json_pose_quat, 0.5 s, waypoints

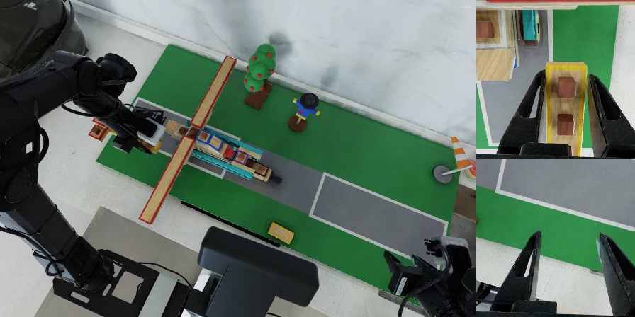R 251 -304 203, 51 11 -85, 21 -98 0, 49. L 304 292 156, -5 -37 -93, -100 8 2, 31. Camera 179 19 740, 27 10 -96, 35 -94 0
{"right": {"position": [0.251, -0.304, 0.203], "rotation": [0.029, -0.957, -0.100, -0.272], "gripper": 0.049}, "left": {"position": [0.304, 0.292, 0.156], "rotation": [0.147, 0.667, -0.720, 0.123], "gripper": 0.031}}

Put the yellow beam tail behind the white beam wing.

{"right": {"rotation": [0.028, -0.957, -0.100, -0.272]}, "left": {"position": [0.357, 0.262, 0.181], "rotation": [0.138, 0.669, -0.719, 0.128], "gripper": 0.000}}
